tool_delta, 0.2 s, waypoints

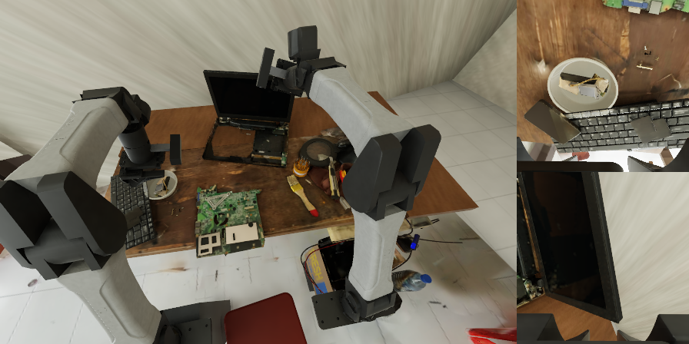R 127 333 588, -12 50 86, 24 -82 51, 31. L -370 450 294, -20 98 -5, 24 0 -97, 58. Camera 587, 0 82 57, 100 1 0

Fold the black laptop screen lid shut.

R527511511497512487501 L502500503499500500501
